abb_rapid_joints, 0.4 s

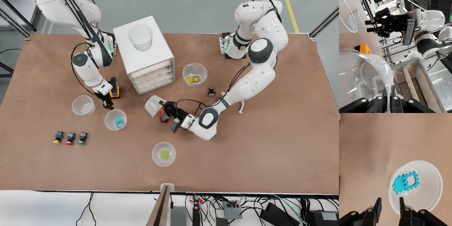R joints 1 3 18 -146 -7 166 -80, 499 -350 133, 26 7 -96, 93 26 27, 34. L joints 5 79 -55 -70 -34 109 49, 496 -34 178, -56 -83 2, -27 20 94, 7. Camera 844 38 1050, -31 -2 -95, -1 100 -2
T_ROB_R: MoveAbsJ [0.6,3.3,18.1,-145.6,-7.2,165.6,-79.8], vmax, fine, tool0;
T_ROB_R: g_MoveTo 34.1;
T_ROB_L: MoveAbsJ [4.7,79.3,-55.5,-70.5,-34.4,108.7,48.8], vmax, fine, tool0;
T_ROB_L: g_MoveTo 7.3;

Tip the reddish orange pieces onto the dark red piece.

T_ROB_R: g_MoveTo 34.2;
T_ROB_L: MoveAbsJ [3.7,85.9,-56.1,-63.3,-36.6,102.3,49.1], vmax, fine, tool0;
T_ROB_L: g_MoveTo 7.1;
